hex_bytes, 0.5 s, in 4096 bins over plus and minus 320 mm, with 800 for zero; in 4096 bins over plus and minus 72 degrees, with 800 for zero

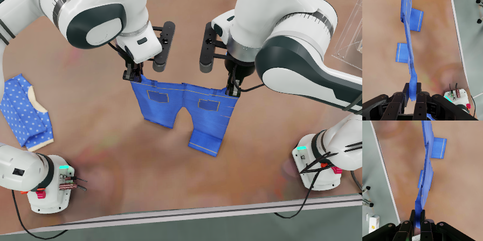R 127 742 293, -5 99 -16, 16 16 97, 12. L -123 744 336, -3 99 -17, -20 -17 -96, 12. Camera 1202, -1 96 27, 100 1 0

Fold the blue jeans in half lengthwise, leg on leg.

7C37516928197D16EBFEF8569C96BF7EC82F6DFFFF
